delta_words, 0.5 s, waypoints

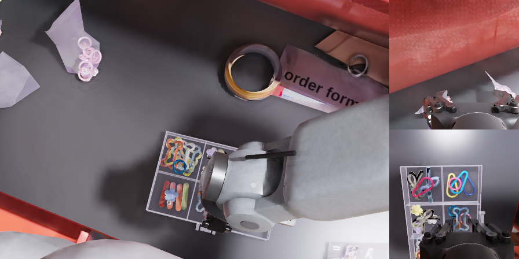R 28 1035 88, -14 99 3, -23 0 -97, 30. L -369 848 340, 55 59 59, 71 5 -70, 89. Camera 1052, 0 98 20, 100 0 0

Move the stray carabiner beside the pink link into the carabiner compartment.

R up 23 close 6
